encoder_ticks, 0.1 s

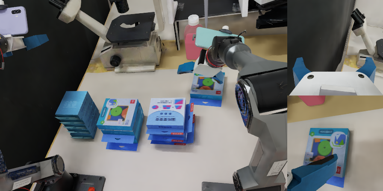R joints 13 87 -56 13 27 148, 397 -141 89, 54 23 -81, -3 -96 -29, 128. L joints 20 60 -68 -1 42 136, 350 409 323, 84 25 -49, 31 -95 4, 128. Camera -256 -188 761, 62 26 -74, 16 -97 -21
2199,3040,1409,2201,2354,3726,128,2278,2729,1275,2040,2522,3597,128

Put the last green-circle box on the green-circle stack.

2252,3199,1211,1917,2517,3973,128,2278,2729,1275,2040,2522,3597,128
